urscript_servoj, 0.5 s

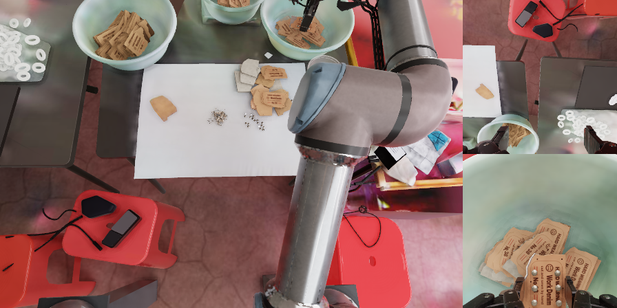R joints 79 -29 37 -98 -90 -81, 869 -338 60, 0 0 -100, -94 33 0, 50. L joints 73 -126 113 -102 -81 -15, 374 373 418, 45 2 -89, -2 100 1, 87. Camera 178 -44 768, 32 -5 -95, -3 -100 4
servoj([1.3803, -0.5015, 0.6477, -1.7133, -1.5791, -1.4121]) # right
rq_move(110) # right
servoj([1.2766, -2.1934, 1.9635, -1.7792, -1.4170, -0.2702]) # left
rq_move(1) # left

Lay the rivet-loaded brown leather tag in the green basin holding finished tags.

servoj([1.3814, -0.4870, 0.6834, -1.7632, -1.5791, -1.4113]) # right
rq_move(227) # right
